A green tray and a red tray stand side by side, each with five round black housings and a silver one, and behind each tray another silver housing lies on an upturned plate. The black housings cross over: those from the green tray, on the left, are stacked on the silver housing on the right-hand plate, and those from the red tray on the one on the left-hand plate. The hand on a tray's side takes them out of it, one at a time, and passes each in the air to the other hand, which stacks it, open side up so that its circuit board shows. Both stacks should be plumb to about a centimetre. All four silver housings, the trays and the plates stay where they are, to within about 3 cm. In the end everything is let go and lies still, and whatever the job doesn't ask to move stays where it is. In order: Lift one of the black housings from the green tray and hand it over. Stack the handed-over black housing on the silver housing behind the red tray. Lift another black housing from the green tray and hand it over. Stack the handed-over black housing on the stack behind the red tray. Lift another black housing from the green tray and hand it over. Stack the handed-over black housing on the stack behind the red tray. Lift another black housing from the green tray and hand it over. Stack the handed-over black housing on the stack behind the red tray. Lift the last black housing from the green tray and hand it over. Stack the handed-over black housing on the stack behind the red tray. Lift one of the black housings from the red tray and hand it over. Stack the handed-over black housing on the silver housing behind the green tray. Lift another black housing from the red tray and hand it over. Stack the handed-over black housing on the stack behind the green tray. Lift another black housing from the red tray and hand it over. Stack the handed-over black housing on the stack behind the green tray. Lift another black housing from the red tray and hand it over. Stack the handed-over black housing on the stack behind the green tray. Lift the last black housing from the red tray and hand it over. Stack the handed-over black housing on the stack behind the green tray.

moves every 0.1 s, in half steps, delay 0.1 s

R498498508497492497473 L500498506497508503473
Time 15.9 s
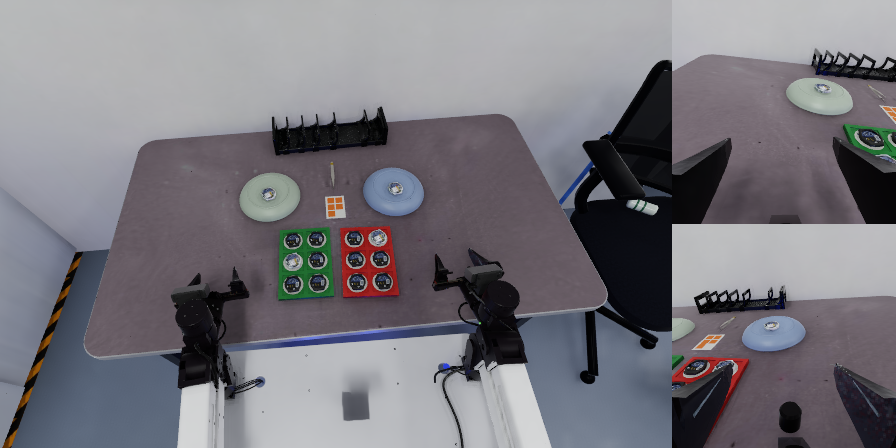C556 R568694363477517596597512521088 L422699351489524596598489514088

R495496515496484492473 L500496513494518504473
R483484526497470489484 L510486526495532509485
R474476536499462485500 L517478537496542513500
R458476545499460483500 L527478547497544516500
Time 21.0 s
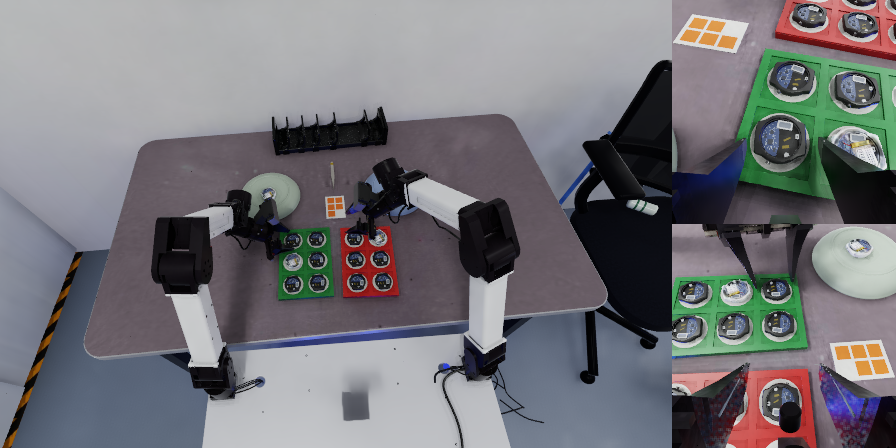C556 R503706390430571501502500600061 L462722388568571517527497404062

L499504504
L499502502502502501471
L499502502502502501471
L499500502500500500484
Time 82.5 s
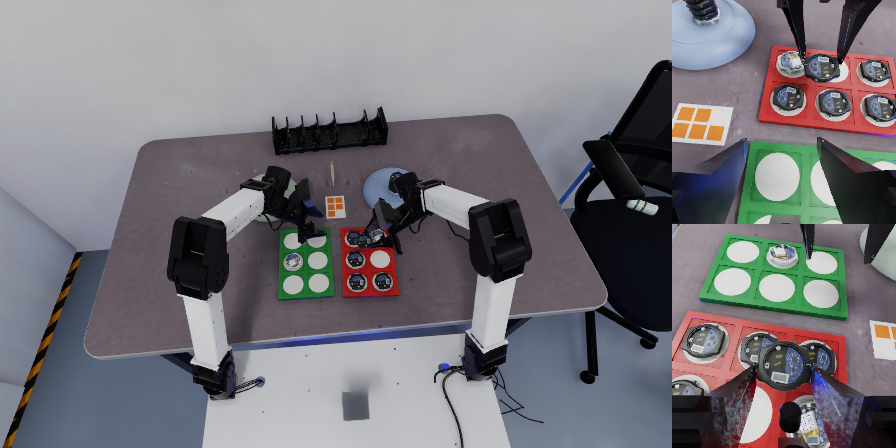C556 R514712382430571489482498598046 L487705390570571511517499401060

R441480527496504499490
R449484521
R459488516
R467492512
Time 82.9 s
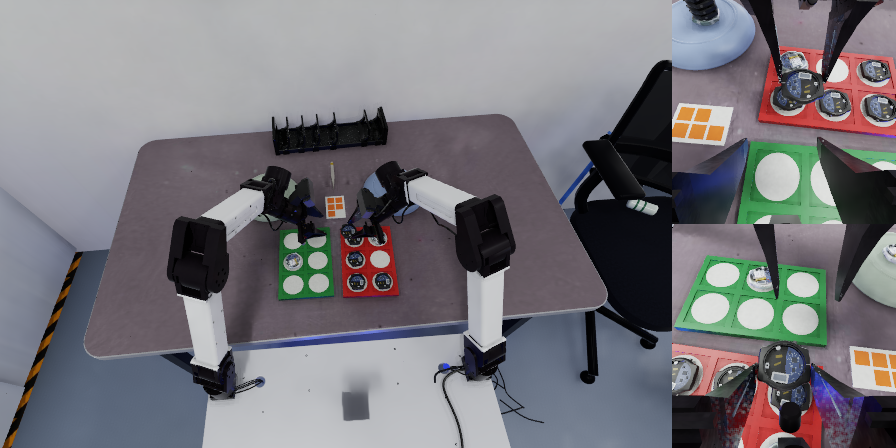C556 R503709387430571489483498599046 L487705390570571511517499401060

R472492510
R478494510
R486496504
R487498500
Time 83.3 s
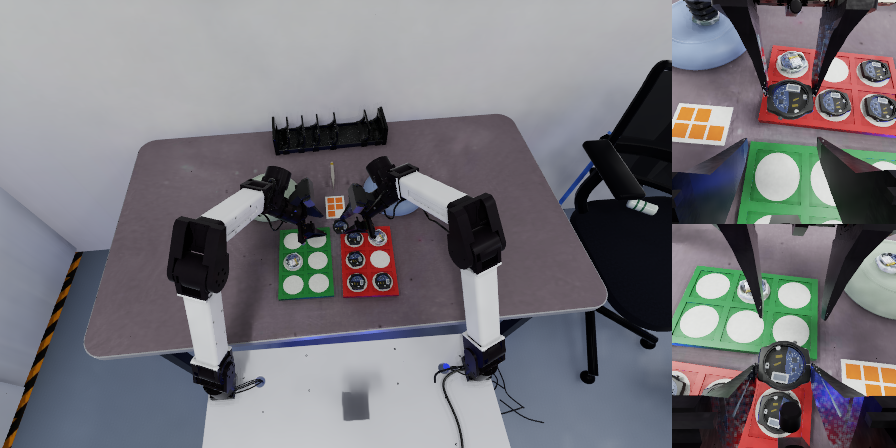C556 R500708389430571489484499599046 L487705390570571511517499401060

R485498501
R482498503
R482498503
R482496503497502501490
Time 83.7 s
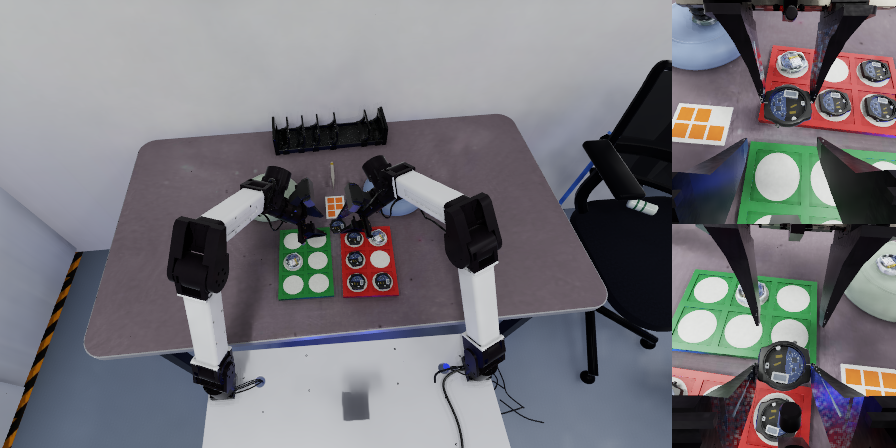C556 R497708390431571489484500599046 L487705390570571511517499401060

R487498500
R494498500
R496498501
R496498501
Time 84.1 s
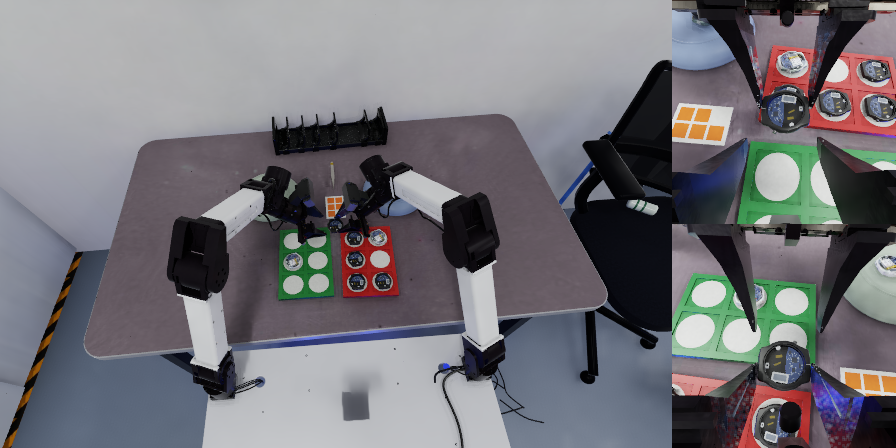C556 R496707390430571489485501599046 L487705390570571511517499401060

R496498501
R496498501
R496498499
hold
hold
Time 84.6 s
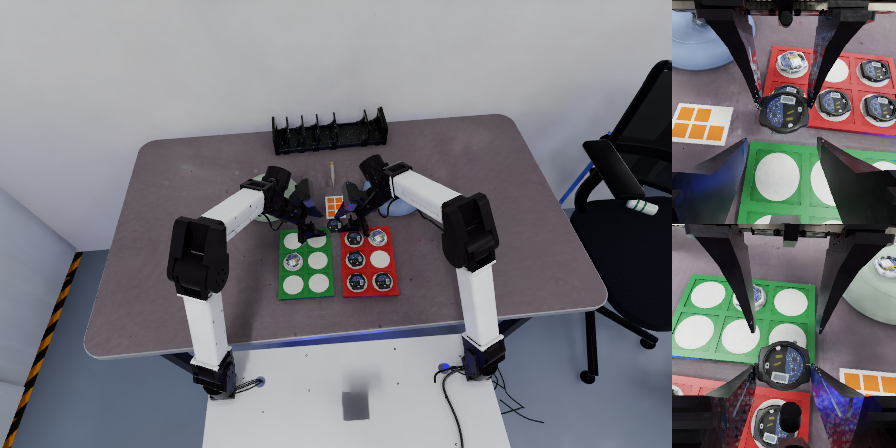C556 R496707390430571489485501599046 L487705390570571511517499402060

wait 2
L508502501
L516502501498498499500
L525504502
L527508502499498497500
L522508503
L516506503499496497500
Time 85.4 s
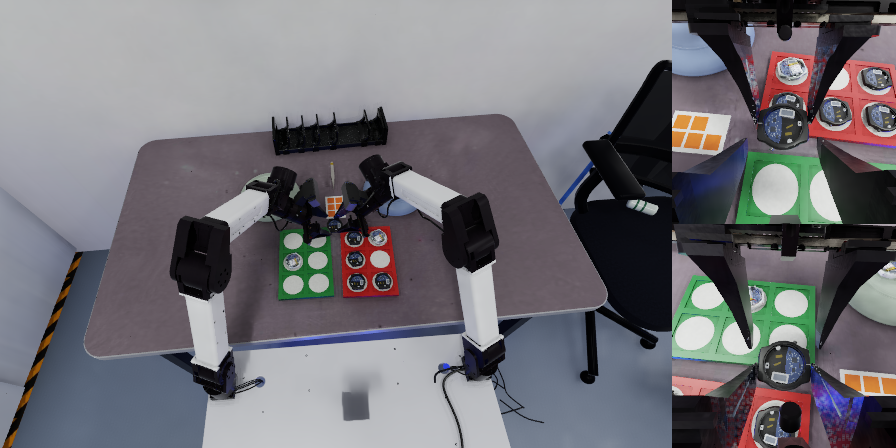C556 R496707390430571488485501599046 L491705390570570512518498402060

L510506503
L506506502
L504506501500498500473
L504506501500500500473
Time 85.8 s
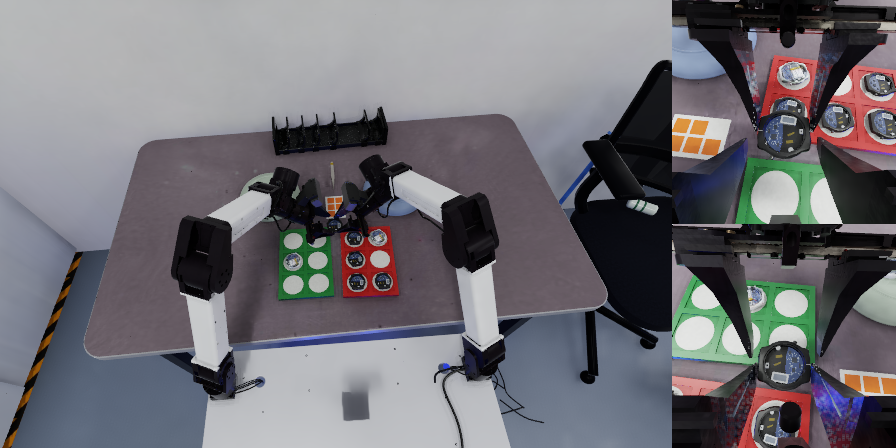C556 R496707390430571488485501599046 L492706390571569513520498402049

L502504501500500500485
L502502501500500500488
L502502501500500500488
L502502501500500500488
R502500501500500500516
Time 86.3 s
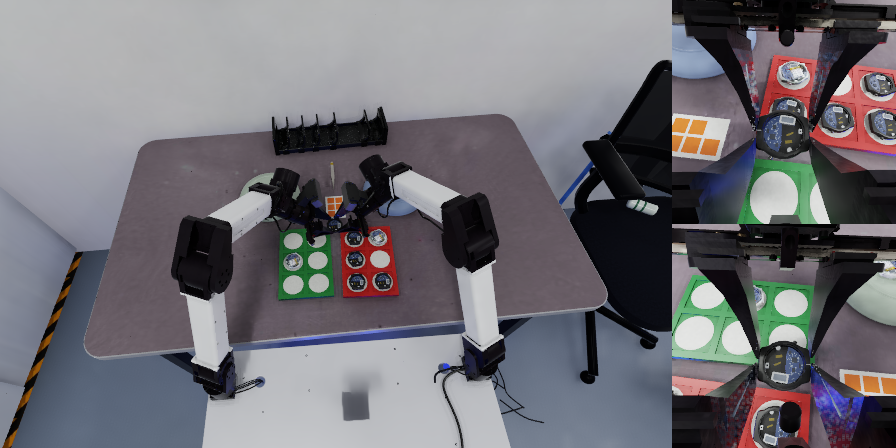C556 R496707390430571489485501599046 L492706390571569513520498402046

R502500501500500500516
R511498497500500500511 L489502501500494500490
R522498497 L475500500500486500490
R539498483 L449498507499478502490
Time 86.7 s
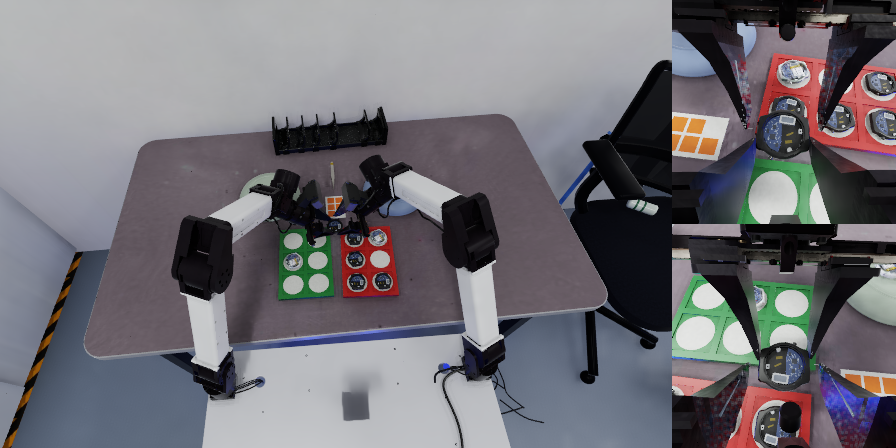C556 R497707389430570488485501599060 L491707389570570514522497403046

R549498472 L429494519502472501490
R534496479 L447494514502480501490
R531498476 L449496515500484500490
R538502466 L441496519500484500490
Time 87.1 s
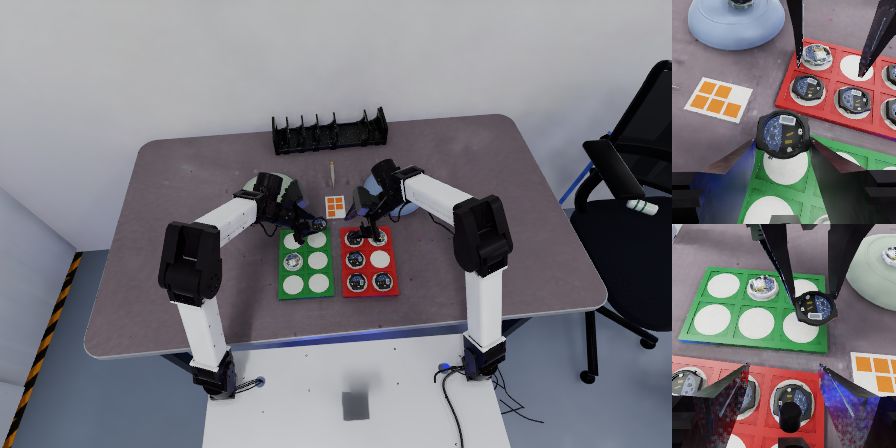C556 R504707384430571488485502599060 L481707392567570524535498406046

R544502462 L426498522500480500490
R542504461 L427498523500480500490
R541506457 L429498525502480501490
R541504458 L429498525502480501490
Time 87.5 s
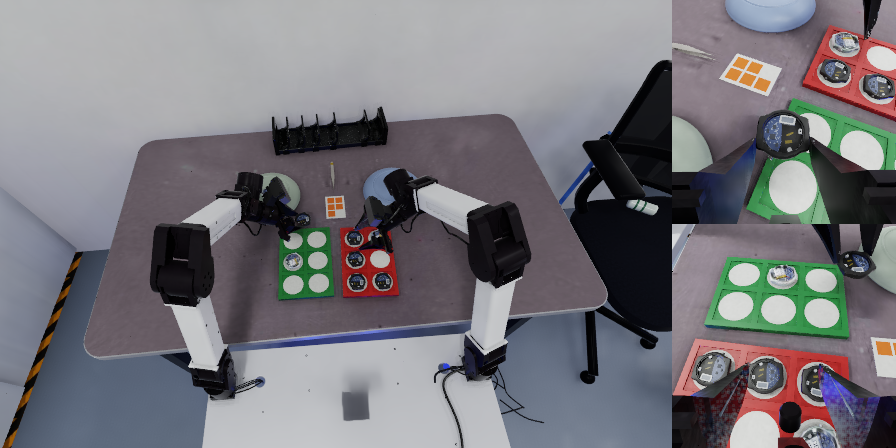C556 R512708376430571488485502599060 L467708397563571532548498412046

R541506458 L428498527500480500490
R539506456 L428498529500480500490
R539508456 L429502530500480500490
R537510455 L429506530500480500490
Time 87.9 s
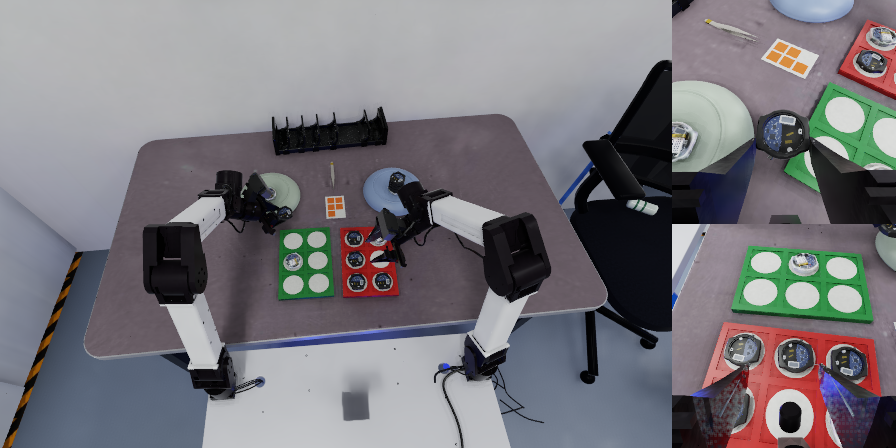C556 R519710367430570488485502599060 L453708402558571541559498419046

R537512455 L428506534500480500490
R537512457 L433504533500480500490
R523506474 L458502520500488500490
R517508478 L467502519500490500490
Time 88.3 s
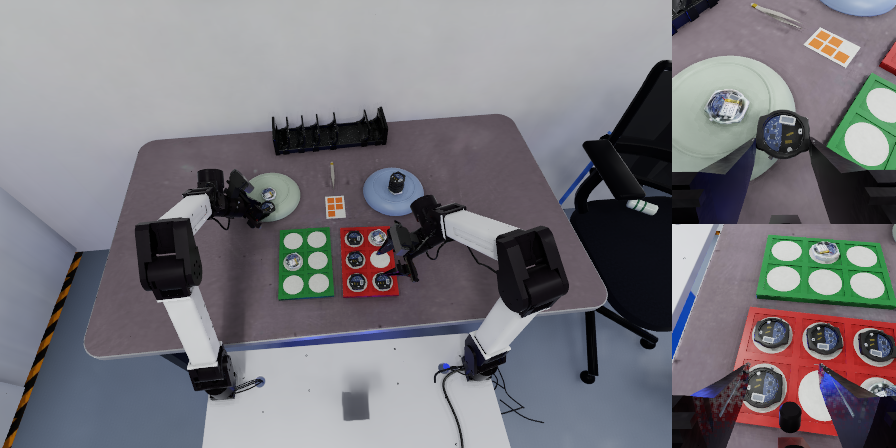C556 R525712360430570488485502599060 L441709407552571547568498427046

R517512478 L468502521500490500490
R519514479 L464504522499488502490
R516512482 L467504519499488502490
R513508485 L474502515500492500490
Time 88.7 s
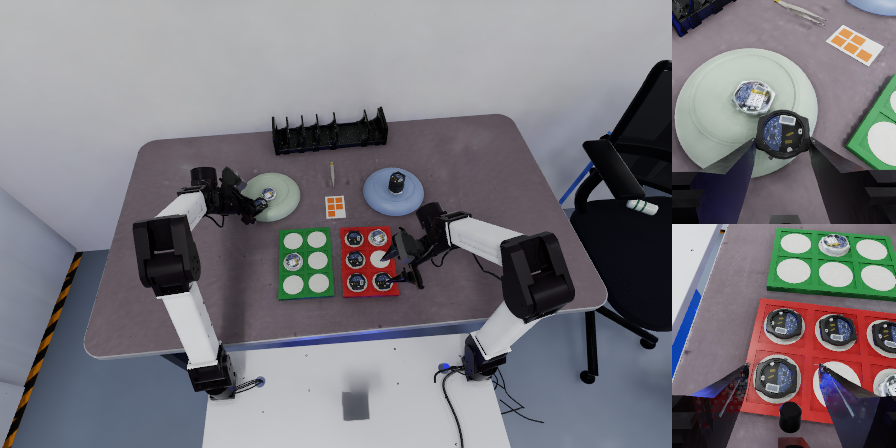C556 R528714356430570488485502599060 L436710411549571550573498431046

R507506490 L484500510
R504508495 L489502509500496500490
R503510497 L491502510500494500490
R503512499 L489504513500494500490
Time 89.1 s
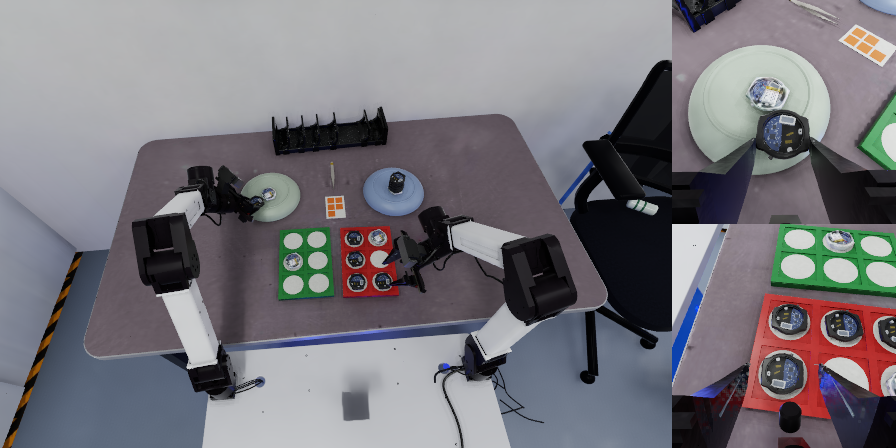C556 R529716356430570489485500599060 L434711413548571551575498433046

R503514497 L489504515
R503516497 L489506513502494501490
R503510497 L491504508
R503504499 L494500504
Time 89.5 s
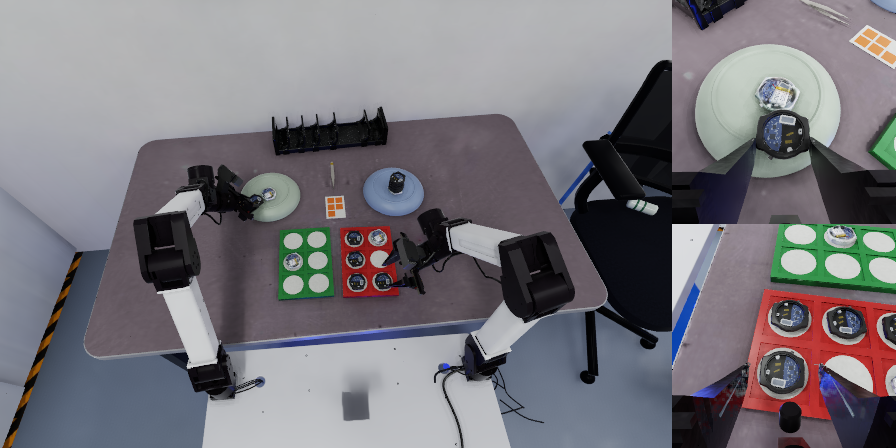C556 R529718356430570489485500599060 L432712415546571553576499435046

hold
R503502497
R503502497
R503502497
hold
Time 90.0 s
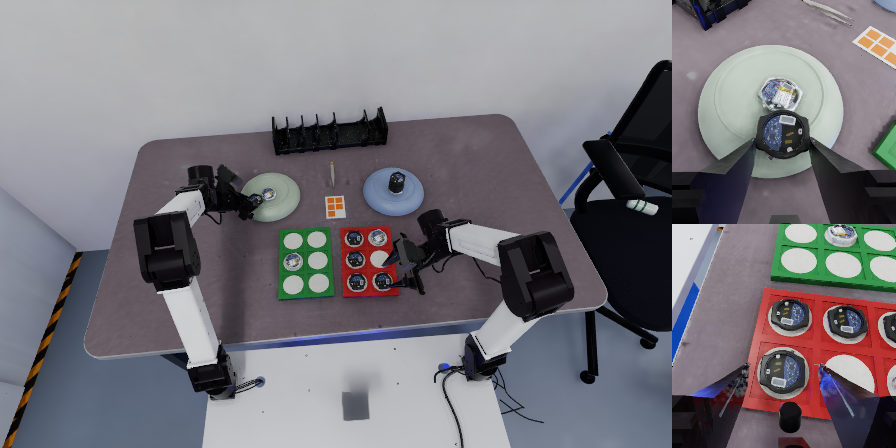C556 R529718355430570489485500599060 L432712415546571553577499436046

hold
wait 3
R502504501 L511500512
R502510501 L521498526
R500520500 L535498541
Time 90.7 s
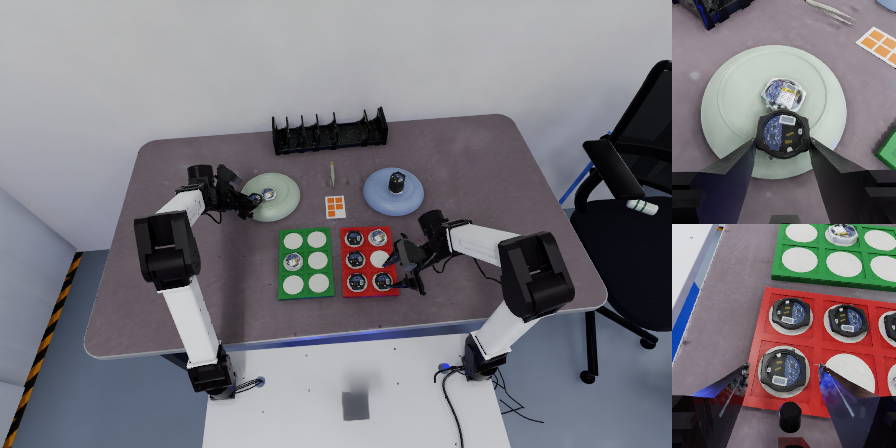C556 R529719355430570489485500599060 L433712418545571554577499436046

R499530502 L547500549497500501490
R499526502 L537508535
R499518502 L525514521
R499512504 L510516509
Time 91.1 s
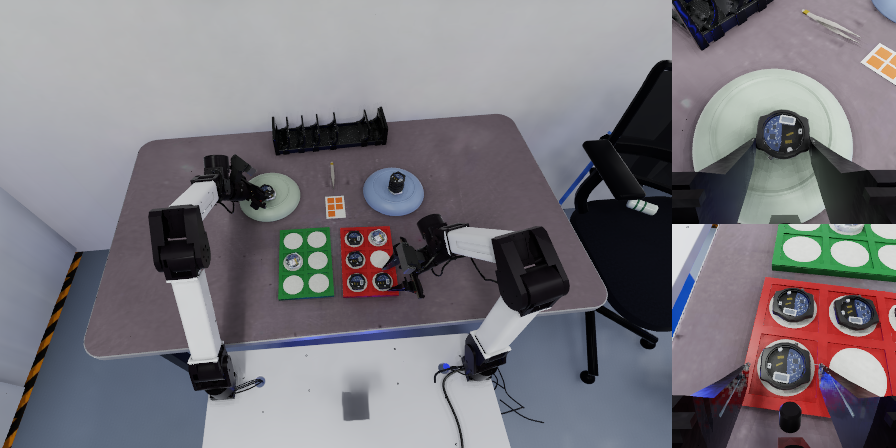C556 R529723355430570489485500599060 L440713425545572553577499436046

R499510502 L503512505
R499506502 L503506503499500502490
R500504500 L503504503
R500504500500502500472 L504502501501500503516
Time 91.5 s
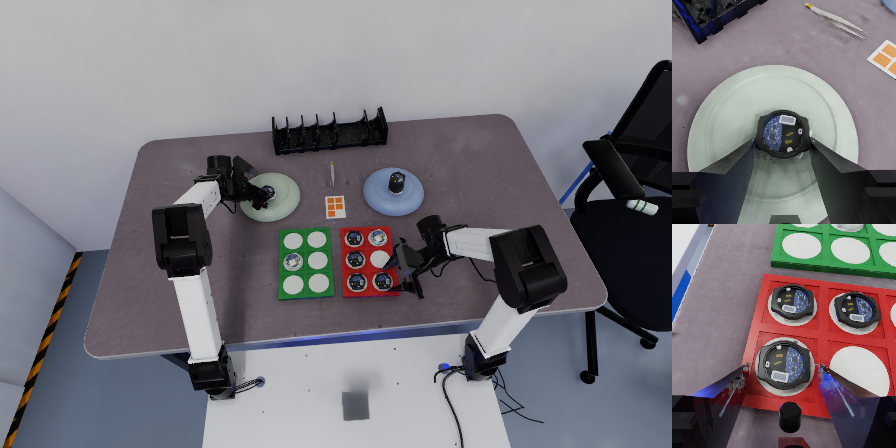C556 R529724355430570489485500599060 L440714426544572553577499437046

R500504500500502500472 L502502501500502500517
R499502502501502498484 L503500499500502500512
R499500502499500497488 L504500499
R500502500501500498488 L505500497
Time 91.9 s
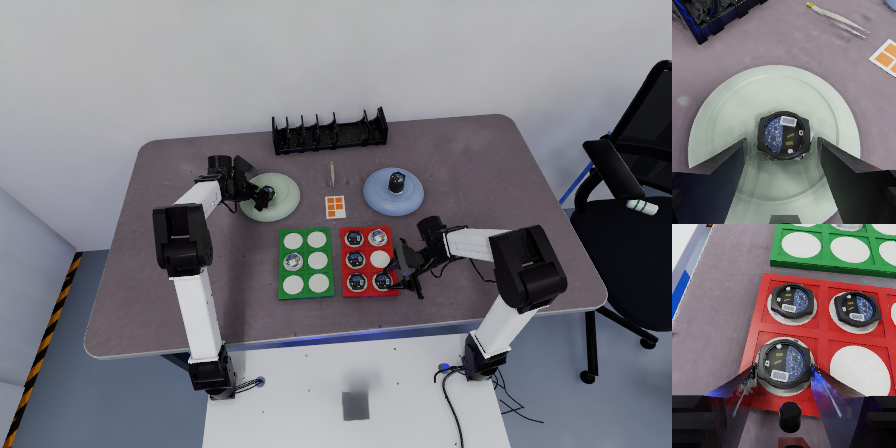C556 R529724355430570490485500599046 L440715426544573553577500437061

R500502500500500500488
hold
R499490502 L501492490500508500500
R496480505 L497482482500516500500
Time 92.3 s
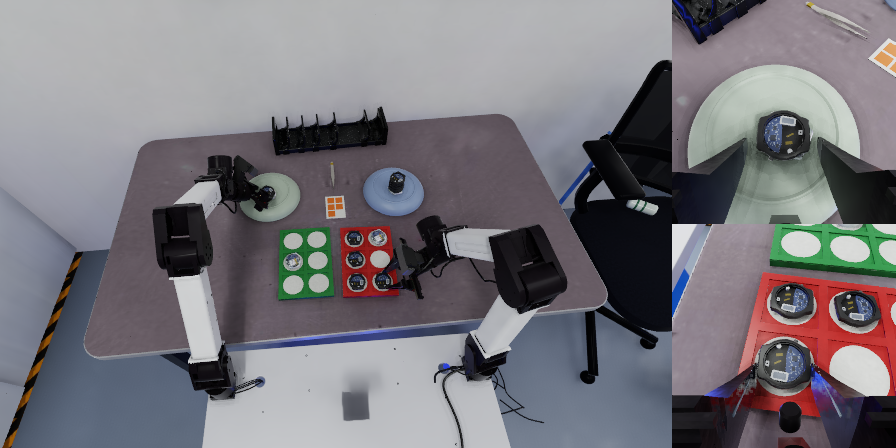C556 R529724355430570490485500599046 L440715425545573552576499435061

R486468518 L506466462501526498500
R474460527 L515454446503532499500
R467464536 L535460438503534499500
R465472537 L547472438501530498500
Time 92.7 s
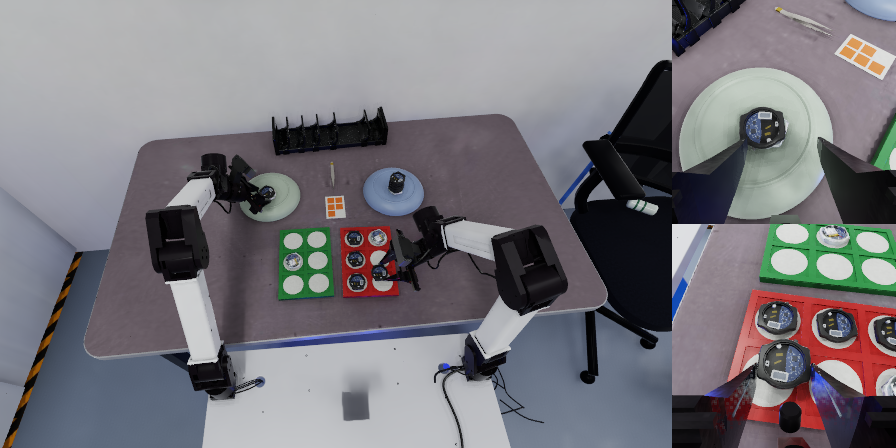C556 R524717361429570490485498599046 L442708417553572544564499423061

R467478536 L553478441499526497500
R465480537 L556478444501526498500
R464484541 L559480448501526498500
R464486539 L560484450500524500500
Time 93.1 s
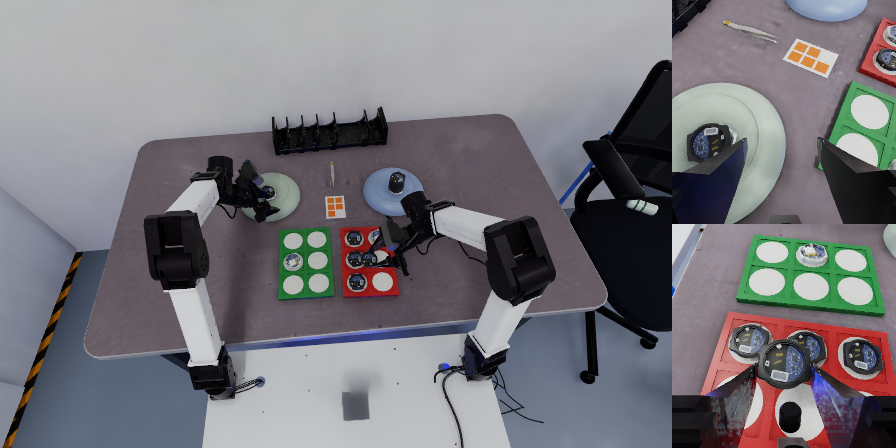C556 R517713369429570490485499599046 L453705407561572534550499414061

R464486539 L560486450500524500500
R462486540 L562488451501524498500
R462488540 L562488453501524498500
R462490540 L563490455501524498500
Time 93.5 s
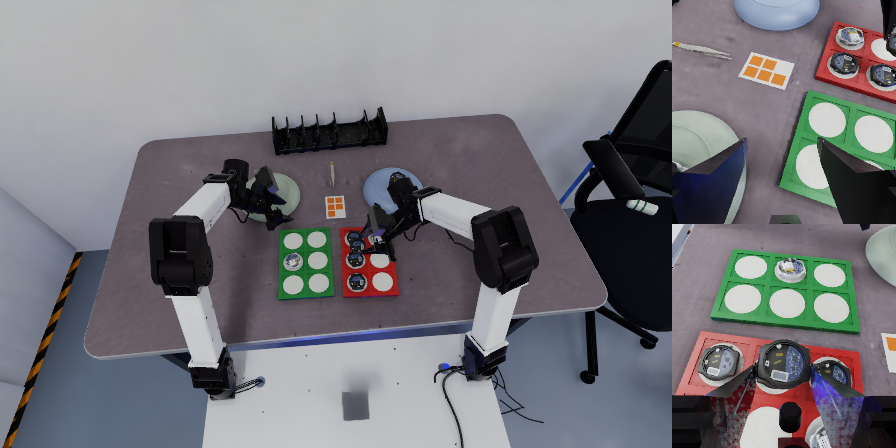C556 R510710377429570490485499599046 L465703399565572524536499407061

R461490542 L565492456501524498500
R462490540 L562492457501522498500
R477496524 L538494472499514497500
R480500517 L533496483501510498500
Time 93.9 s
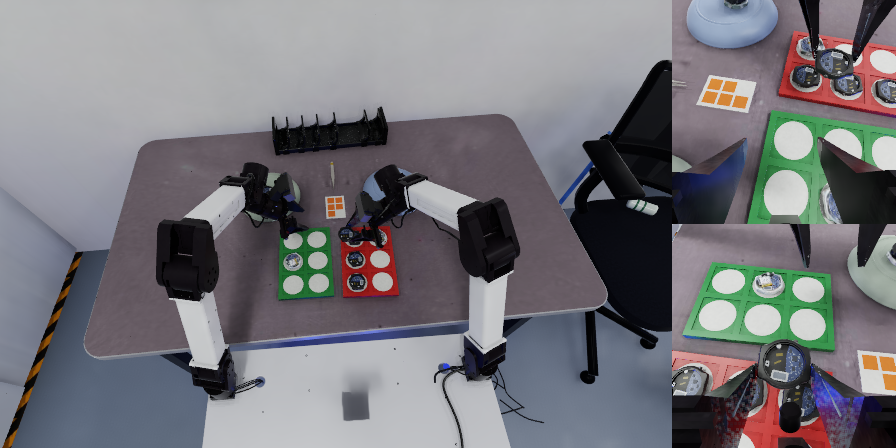C556 R503708384429570490485499599046 L476702392568571515523499403061

R479498520 L534498486501508498500
R476498522 L538500485500508500500
R481498519 L531500489
R485500514 L523502493498502499500
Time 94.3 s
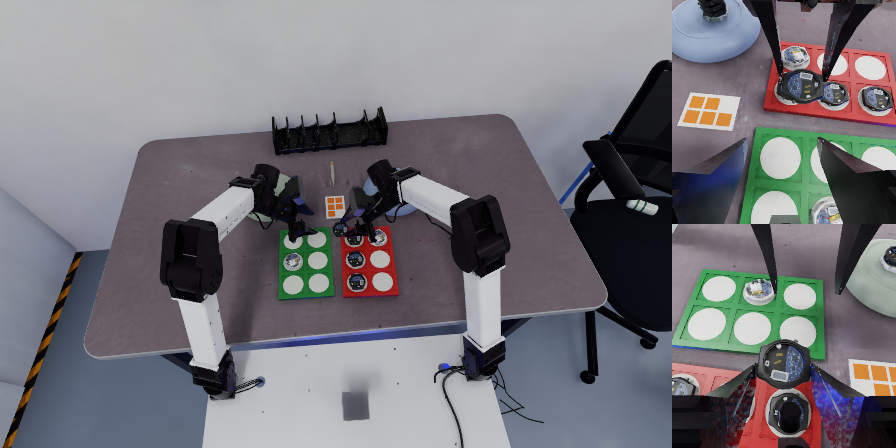C556 R499707387430570490485500599046 L482702389570571512518499402061

R493502508 L511502497
R492502506 L510504501
R491502508 L512504502
R489502507 L516504503
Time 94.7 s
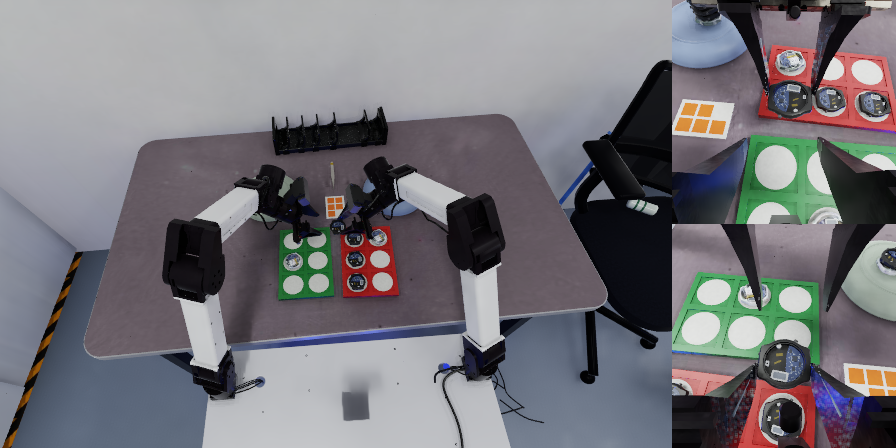C556 R498707388430571489485501599046 L485703389570571511517498401061

R489502509 L513504504
R489502509 L513504506
R492502506 L511504506
R495502503 L505502504
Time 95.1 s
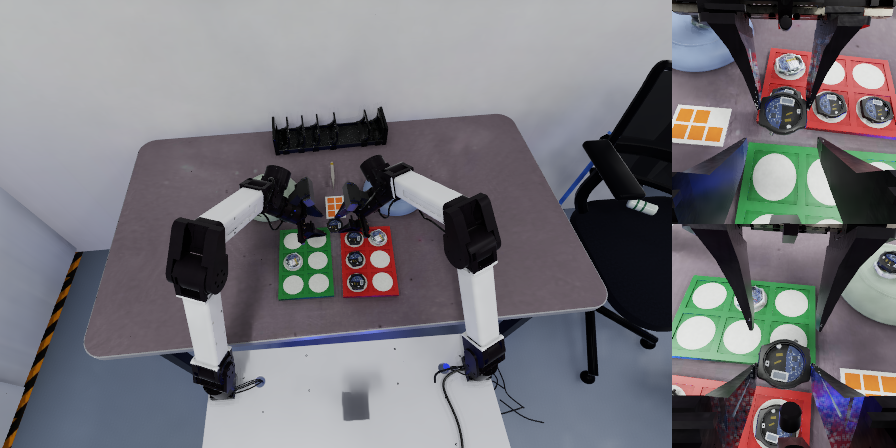C556 R496707389430570489485501599046 L487704389570571511517498401061

R497502501
R499504502
R499504502
R499504502
hold
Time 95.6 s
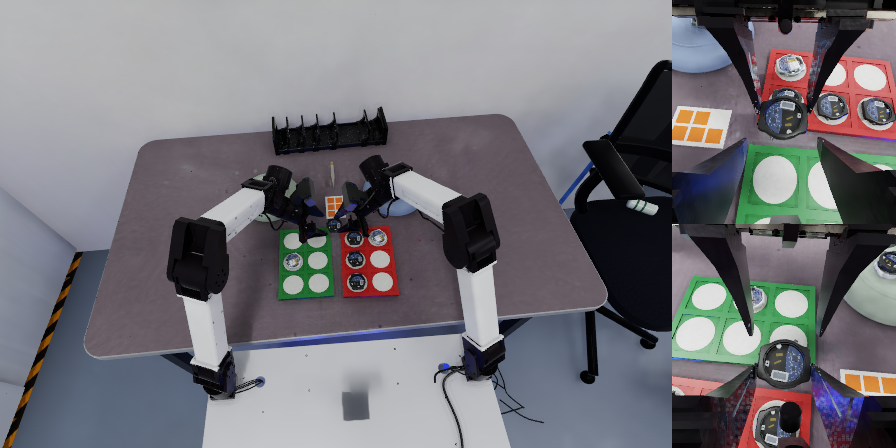C556 R496707389430571489485501599046 L488704389570571511517498402061

hold
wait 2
L506502500
L512504502
L520506502501502498500
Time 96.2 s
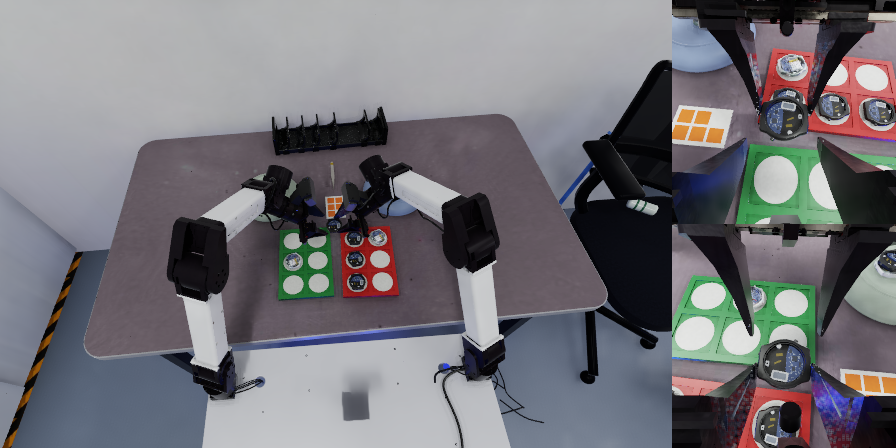C556 R496707390430571489485501599046 L488704389570571511518498402061

L523508501
L518506502501502498500
L514504502
L508502502501502498500
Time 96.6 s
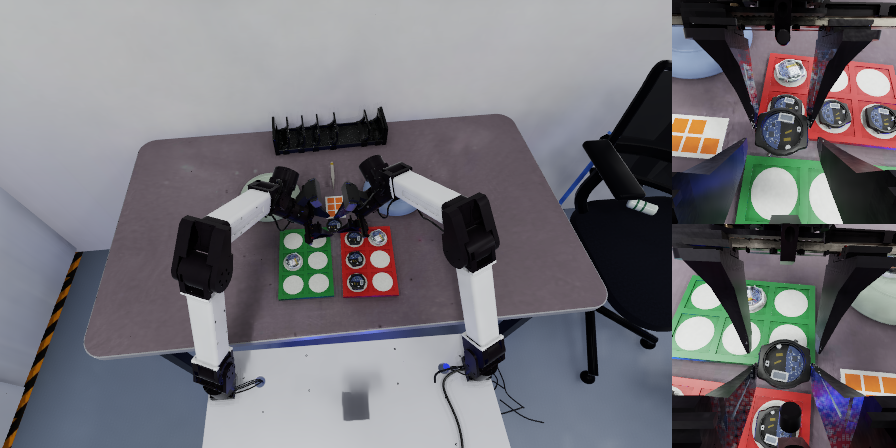C556 R496707390430571489485501599046 L492705390570570511517498401061

L506500502
L504500501501502498472
L504500499501502498472
L504498499501502498484
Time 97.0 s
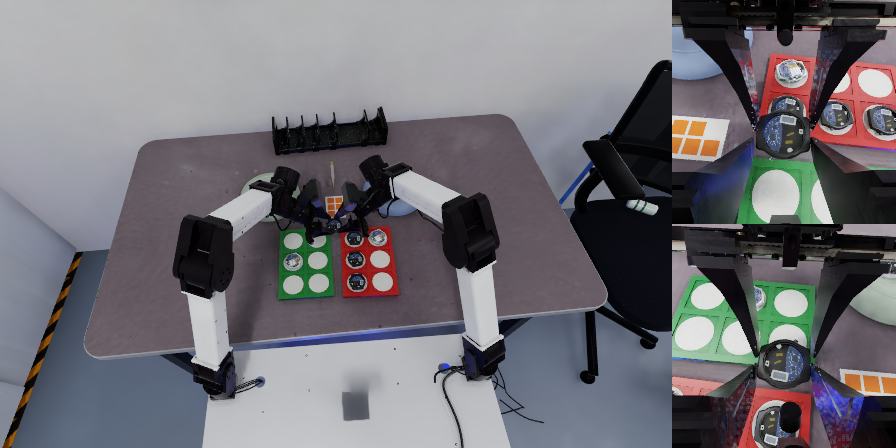C556 R496707390430571489485501599046 L492706390570570511517498401046

L504498499501502498488
L504498499501502498488
L504498499501502498488
R500498500500498500516 L503498499
R502498501500498500516 L503498499
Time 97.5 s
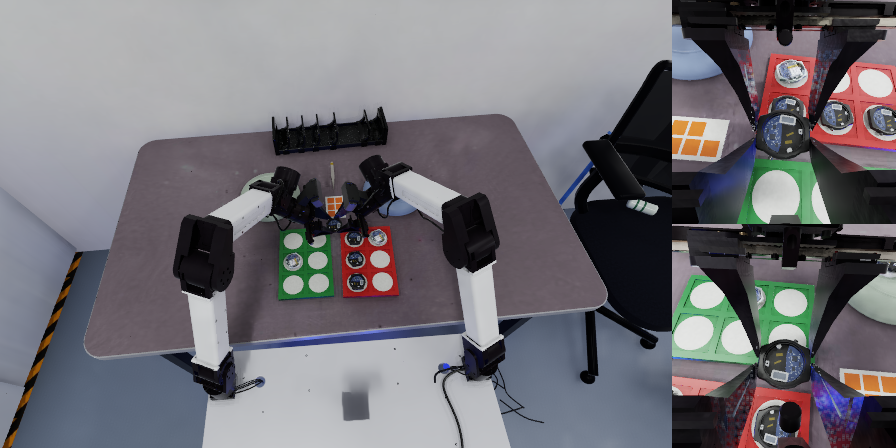C556 R496707390430571489485501599049 L492706390571570511516498401046

R506498500500500500511 L490498499500494500490
R511498499 L472502502499484502490
R518498502500502500500 L444500509499474502490
R525494502500504500500 L424498520501468503490
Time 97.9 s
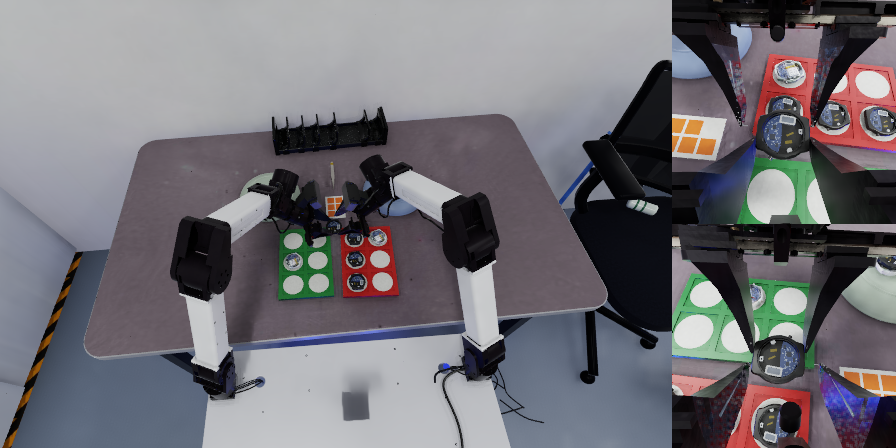C556 R497708390431571489486501599060 L489706389571569514522498402046

R519494500 L443498520501476503490
R519496500 L445498520501480503490
R523500499 L434500521499478504490
R527500500501502503500 L418500526499474504490
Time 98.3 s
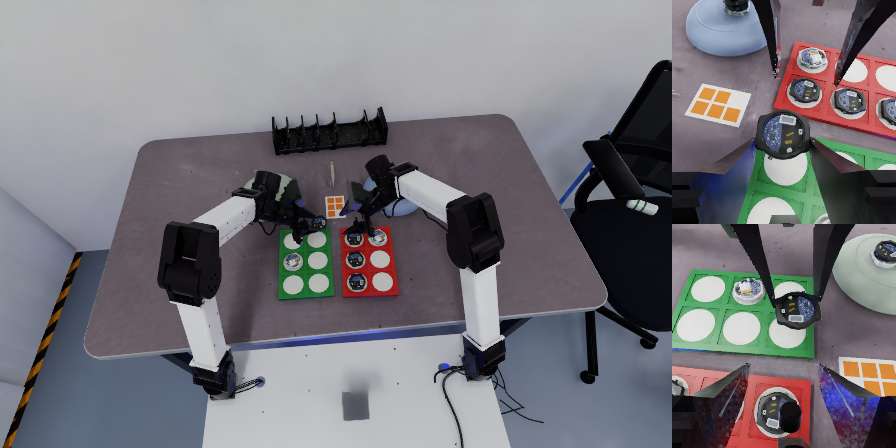C556 R501708390431571490487501599060 L478705393568569524535498406046

R526502498 L420500527499474504490
R524502497501502503500 L422500527499476502490
R524502497 L422500527499476502490
R524506497502502501500 L421502529499476502490
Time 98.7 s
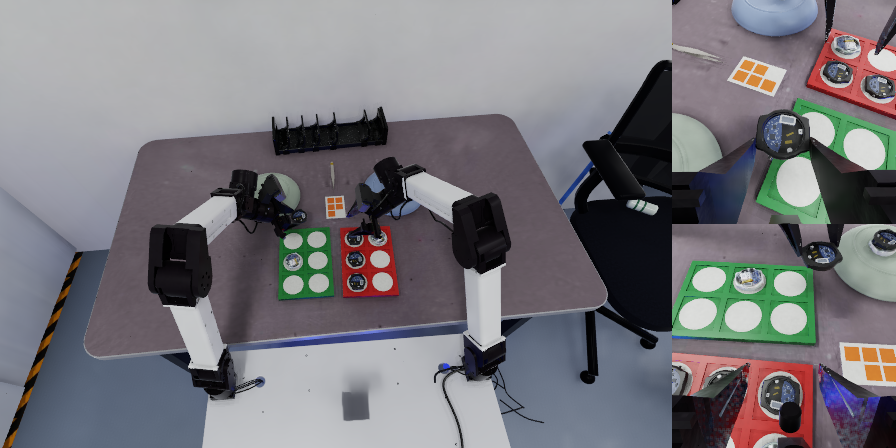C556 R505709390430571491489502599060 L464705398564570534548498412046

R521508499 L423502530499476504490
R520510498501502503500 L424502532499476504490
R518512497 L424504532497474503490
R513514498501502503500 L422506534497474503490
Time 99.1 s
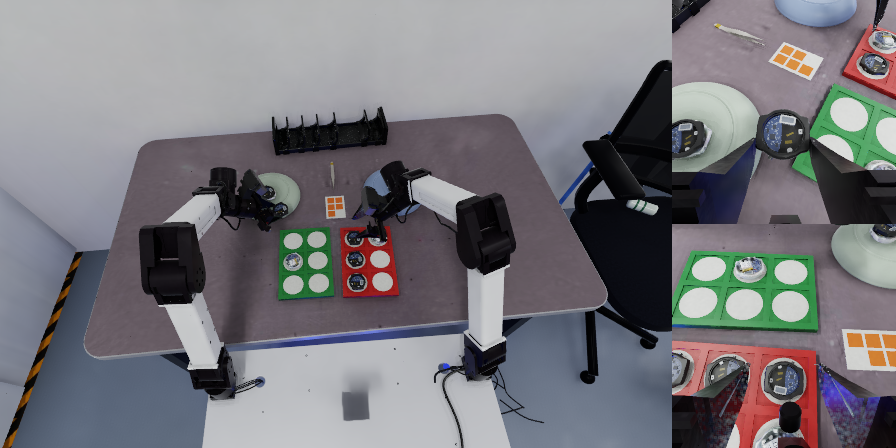C556 R509712389430571492491502600060 L450705404558570542560499420046

R511514497 L424506532497476503490
R509508499 L450506519497484501490
R504506499502502501500 L461508517497486501490
R502508501 L462508519497484501490
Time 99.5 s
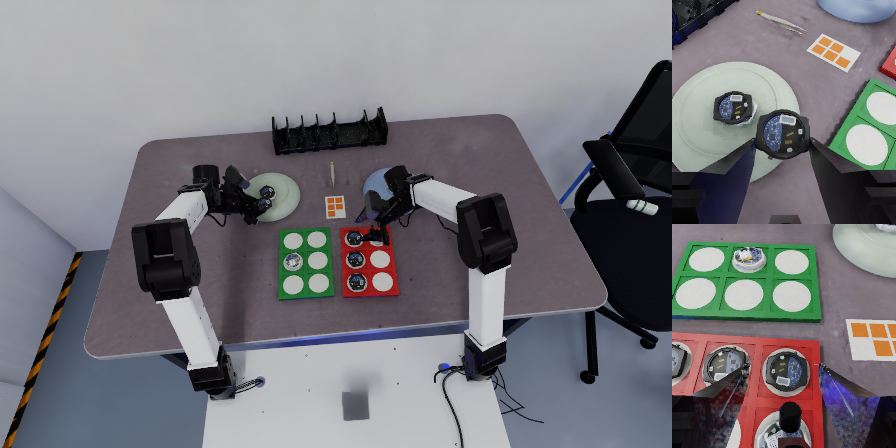C556 R511715389430571493492501600060 L441706408553570547568498426046

R502508501 L459506523499484502490
R502508501 L460506521499486504490
R503510499 L468504515499488504490
R503508499 L476504509497490503490
